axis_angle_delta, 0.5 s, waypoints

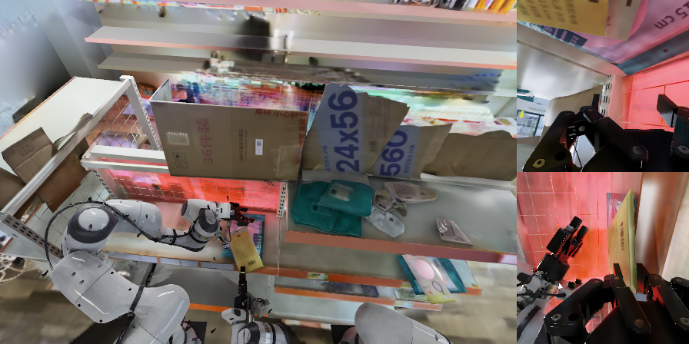R 275 116 22, 99 6 -8, -8 -1 -100, 24. L 522 96 88, 27 -77 -58, 88 45 -18, 73. Camera -94 75 1138, 65 -1 -76, 2 -100 3

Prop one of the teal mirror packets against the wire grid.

right position: 0.0 0.0 1.2; rotation: 0.36 -0.93 -0.07 1.0; gripper: 0.2
left position: 0.0 0.0 0.0; rotation: 0.50 0.87 -0.01 0.1; gripper: 7.3
